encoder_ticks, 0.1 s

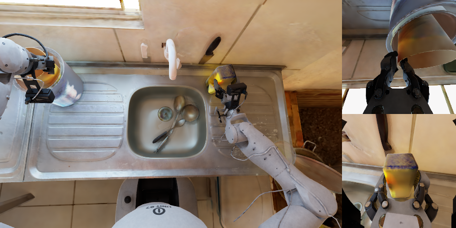R joints -13 -24 -3 -100 -4 25 -19, 607 -291 121, 98 17 -4, 18 -98 0, 82. L joints 124 62 -108 -61 123 -2 59, 590 381 246, 36 4 -93, -2 100 3, 6. Camera 284 9 866, 21 -8 -97, -2 -100 8
1904,1774,2011,911,2002,2330,1828,82,3455,2754,814,1356,3446,2031,2725,6

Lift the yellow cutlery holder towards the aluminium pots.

1904,1774,2011,910,2002,2331,1828,41,3466,2752,815,1354,3444,2029,2715,0
